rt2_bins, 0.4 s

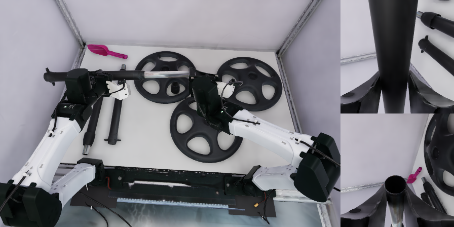R 357 -52 262, 97 0 -23, -23 -9 -97, 24. L 345 297 233, 88 -20 -42, -45 -8 -89, 37. Camera -107 9 825, 46 2 -89, 6 -100 0

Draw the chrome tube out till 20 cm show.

0 128 126 128 127 128 125 94 128 129 128 130 127 130 255
